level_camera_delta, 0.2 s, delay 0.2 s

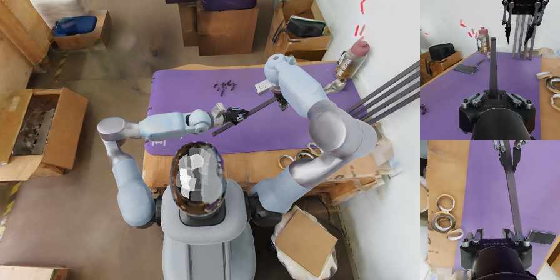R 321 854 625, 31 94 16, -27 -7 96, 46. L 180 936 640, 80 42 43, 44 7 -90, 21. Camera 1111, -1 89 46, 100 1 0

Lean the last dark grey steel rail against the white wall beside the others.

R452520505500496509501 L553491490504515497480
